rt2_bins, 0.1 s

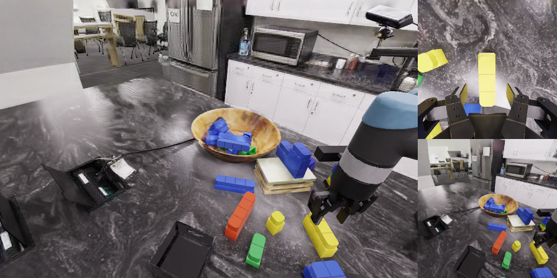R 309 178 93, 0 0 -100, -80 -59 0, 56. Camera 416 580 509, 41 -71 -57, -85 -53 4

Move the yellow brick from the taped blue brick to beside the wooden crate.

0 128 128 124 128 128 128 86
